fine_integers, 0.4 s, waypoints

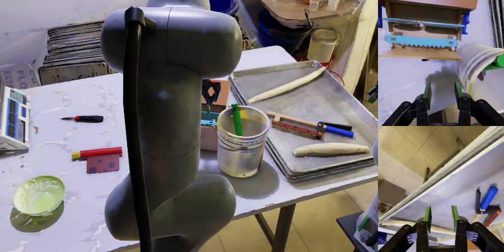R 447 -565 124, 27 30 -91, -76 66 -1, 40. L 462 93 207, -1 -10 -100, -34 -93 10, 46. Camera -482 407 966, 74 -22 -64, -29 -96 -1
44709,-56454,12386,-11424,24981,2359,4019,46179,9303,20653,29960,-5291,131,4586

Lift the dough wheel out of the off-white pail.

44646,-56406,12437,-11363,25075,2349,4045,50582,-373,24653,30292,-1544,-6606,4584
